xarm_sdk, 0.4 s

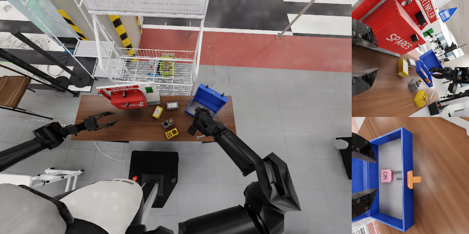R 485 -442 111, 42 -26 -87, 54 84 1, 53. L 416 150 149, 39 -88 -26, -87 -26 -41, 43. Camera 240 -253 854, 26 0 -97, 2 -100 0
right.set_servo_cartesian([484.7, -441.8, 111.3, 179.6, 29.6, 147.4])
right.set_gripper_position(462)
left.set_servo_cartesian([415.8, 149.5, 149.0, -122.1, -60.7, -127.6])
left.set_gripper_position(370)

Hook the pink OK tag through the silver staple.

right.set_servo_cartesian([496.1, -447.0, 86.4, 179.7, 30.2, 148.1])
right.set_gripper_position(467)
left.set_servo_cartesian([415.9, 149.6, 149.0, -122.1, -60.8, -127.6])
left.set_gripper_position(373)
